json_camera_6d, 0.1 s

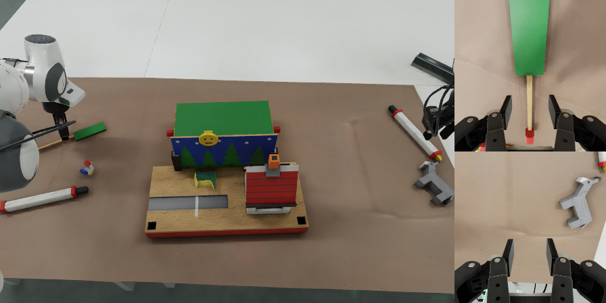R 515 -42 717, 0 57 82, 100 -3 2, 40. L -562 -65 998, -23 66 71, 48 72 -51, 52. Camera 827, 0 -57 -82
{"right": {"position": [0.515, -0.042, 0.717], "rotation": [-0.037, -0.819, 0.572, 0.999, -0.030, 0.021], "gripper": 0.040}, "left": {"position": [-0.562, -0.065, 0.998], "rotation": [0.845, -0.228, 0.483, 0.482, 0.716, -0.506], "gripper": 0.052}}

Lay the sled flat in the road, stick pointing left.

{"right": {"position": [0.515, -0.042, 0.717], "rotation": [-0.037, -0.820, 0.572, 0.999, -0.030, 0.022], "gripper": 0.040}, "left": {"position": [-0.566, -0.058, 1.008], "rotation": [0.849, -0.222, 0.479, 0.475, 0.718, -0.509], "gripper": 0.036}}
